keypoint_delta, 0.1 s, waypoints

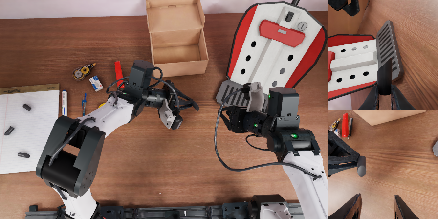R 174 735 264, -56 66 50, 82 54 19, 33. L 76 780 312, 93 36 2, -31 84 -45, 12. Camera 913, 0 94 35, 100 0 0

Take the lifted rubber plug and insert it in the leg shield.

R488514502494497496500505495 L521513500510476488503487479
